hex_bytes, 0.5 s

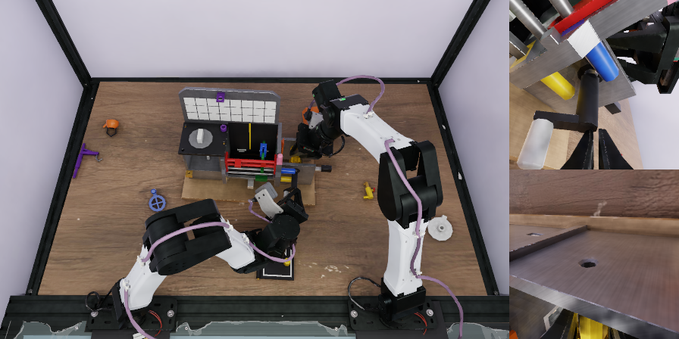R 122 889 581, -44 89 8, 89 45 -8, 19. L 113 891 462, 37 17 91, 49 -87 -4, 3. Camera 979, 1 86 51, 100 -1 0

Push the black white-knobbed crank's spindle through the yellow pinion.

8008007FB7FC803800D3980680182C8007F9806FB3
